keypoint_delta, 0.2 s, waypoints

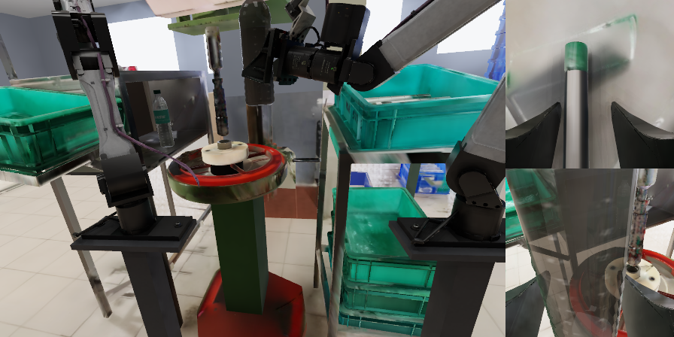R 9 -16 613, -77 -23 60, 60 6 80, 67. L -574 -69 904, -61 45 65, 73 0 68, 49. Camera 277, -3 34 94, 100 7 0

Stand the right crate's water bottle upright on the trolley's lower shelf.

R500500500510501514489499486 L507482489499490505493491498
